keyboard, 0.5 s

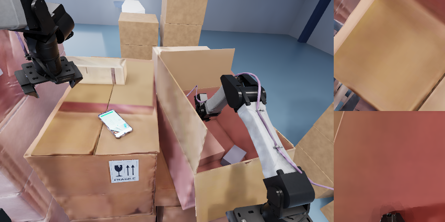R 56 568 622, -98 19 -7, 14 88 45, 0. L -308 307 438, -28 91 30, 74 0 67, 89. Camera 520, 5 64 77, 100 -8 0

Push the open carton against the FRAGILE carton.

R> d11 f3 w3 k1 e2 l1
